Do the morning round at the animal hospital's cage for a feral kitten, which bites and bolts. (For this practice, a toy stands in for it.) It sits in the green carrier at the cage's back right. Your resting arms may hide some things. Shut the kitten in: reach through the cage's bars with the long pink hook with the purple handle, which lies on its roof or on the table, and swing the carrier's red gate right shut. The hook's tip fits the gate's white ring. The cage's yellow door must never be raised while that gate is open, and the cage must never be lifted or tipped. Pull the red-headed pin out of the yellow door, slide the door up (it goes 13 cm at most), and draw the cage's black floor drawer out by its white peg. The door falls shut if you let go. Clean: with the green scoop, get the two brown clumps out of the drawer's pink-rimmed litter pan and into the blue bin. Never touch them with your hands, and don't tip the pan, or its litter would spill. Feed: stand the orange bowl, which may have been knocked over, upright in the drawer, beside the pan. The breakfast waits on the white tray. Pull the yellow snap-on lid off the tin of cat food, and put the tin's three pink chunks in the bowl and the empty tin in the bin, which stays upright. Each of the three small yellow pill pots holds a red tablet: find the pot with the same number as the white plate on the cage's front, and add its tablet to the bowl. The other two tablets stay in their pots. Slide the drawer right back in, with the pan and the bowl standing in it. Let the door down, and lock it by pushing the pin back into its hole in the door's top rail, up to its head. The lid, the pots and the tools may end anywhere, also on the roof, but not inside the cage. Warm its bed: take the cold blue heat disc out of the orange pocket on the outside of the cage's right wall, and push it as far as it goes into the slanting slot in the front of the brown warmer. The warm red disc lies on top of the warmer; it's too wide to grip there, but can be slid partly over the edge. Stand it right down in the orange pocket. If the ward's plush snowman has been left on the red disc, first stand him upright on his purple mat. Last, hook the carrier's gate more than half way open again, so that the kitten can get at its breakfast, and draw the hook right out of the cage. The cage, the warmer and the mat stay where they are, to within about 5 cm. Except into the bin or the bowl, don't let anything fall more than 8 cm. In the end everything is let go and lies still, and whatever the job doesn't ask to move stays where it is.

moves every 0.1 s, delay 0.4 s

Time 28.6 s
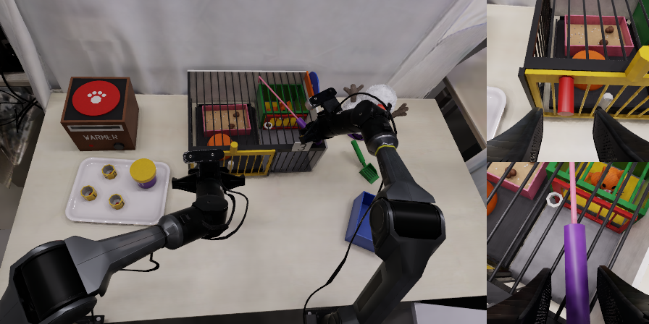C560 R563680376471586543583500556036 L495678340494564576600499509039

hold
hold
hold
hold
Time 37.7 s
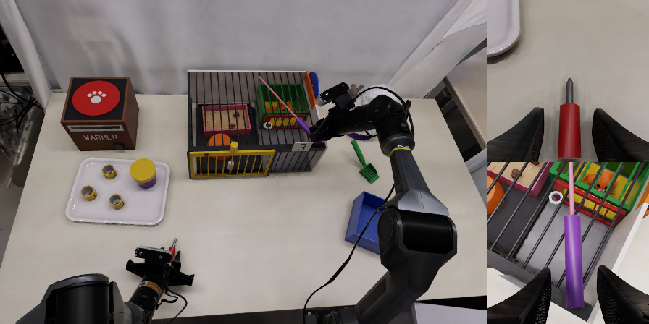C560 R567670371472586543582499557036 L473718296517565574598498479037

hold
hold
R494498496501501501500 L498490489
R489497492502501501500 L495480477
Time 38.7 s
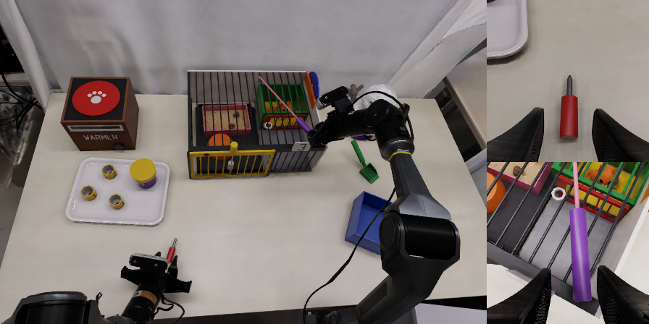C560 R566671368472586543583499555036 L471712291517563576598498481037

R473504483509505502500 L524481526505505491500
R469508479511507502500 L527476532506506489500
R466512481512506503500 L530474533507508490500
R467516484513505504500 L531473533508509491500
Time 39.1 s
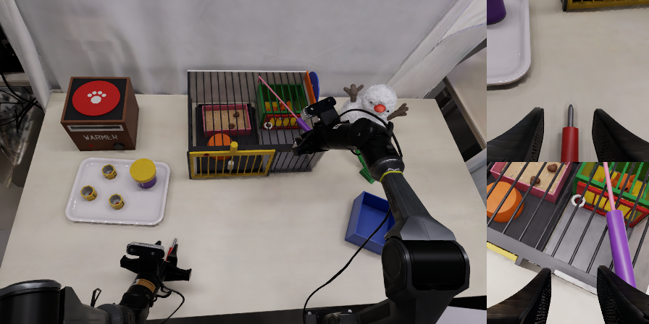C560 R556670362473582551586497551036 L472707298520560577598492481037

R469518486514505504500 L532473532509510492500
R468520490514504505500 L531473532509511493500
R467520493514504507500 L531475532509511494500
R468520495514503506500 L530476532509511496500
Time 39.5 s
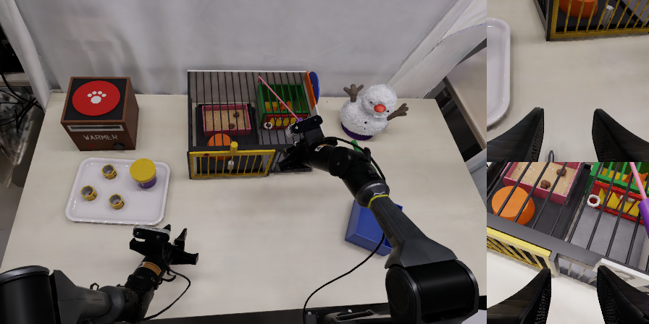C560 R548674355475577558589495546036 L477702307527555579596486477037

R467524496513501507500 L530477532509511497500
R467526496512500507500 L529477532510511498500
R466526497512499508500 L528477532510511498500
R466526496512498508500 L527477533511511499500
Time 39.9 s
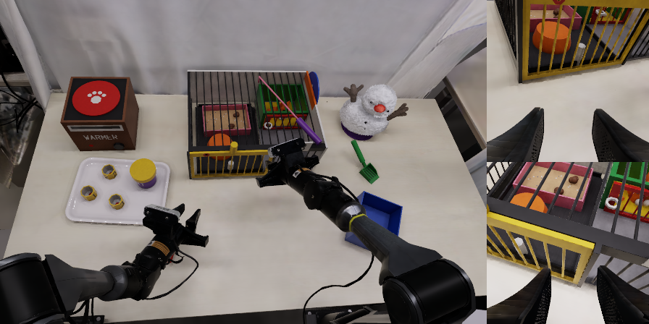C560 R537683350474567570591494540036 L486694319539543581592483465037

R467526495512497507500 L526477533511511500500
R469524494511496507500 L524479531510510501500
R477516495508496505500 L518484522508508501500
R481513495507496505500 L515487519507507501505
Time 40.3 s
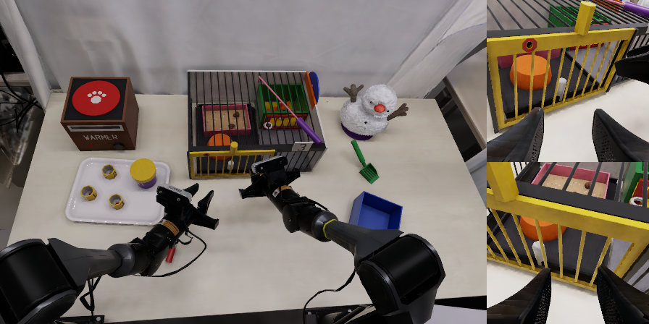C560 R528693348471557577592496538036 L494687330549533581587485453037

R483512494506497504500 L513489518506506501505
R484513493505497504500 L512488517506505500500
R486511493504497503500 L510489515505504500500
R489509494504497503500 L508490512504504500500
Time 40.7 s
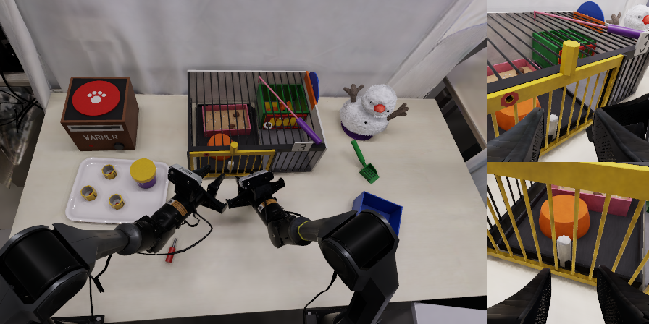C560 R520702347466547581591498540036 L500682340556525579583492444038

R491507494503497503500 L507491511504503500500
R491506494503497502500 L506491510504503500500
R491505494503497502500 L506492509503503501500
R491505494503497502500 L506491509503503500500
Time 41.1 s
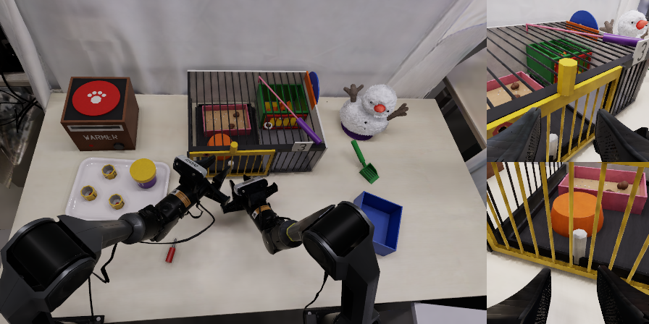C560 R516706346462543582591499542036 L503680345559521578580495440042

R491504495503498502500 L506491509503502500500
R493502496502498501500 L504494506
R494500496 L503495504
R496498498 L502496503
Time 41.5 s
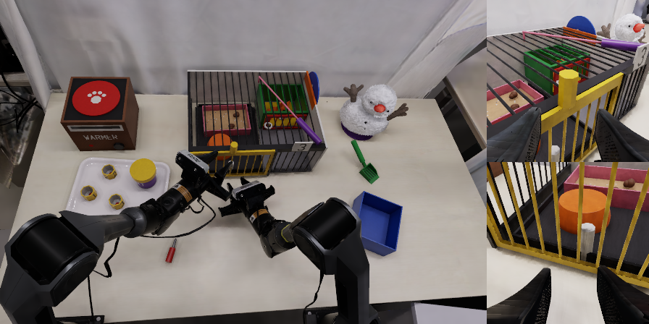C560 R514709345460540583590500543036 L505678348561519577578498438042

R496497498 L502495503
R496497498 L501495502
R496497498 L501495502
R497498498 L501496502
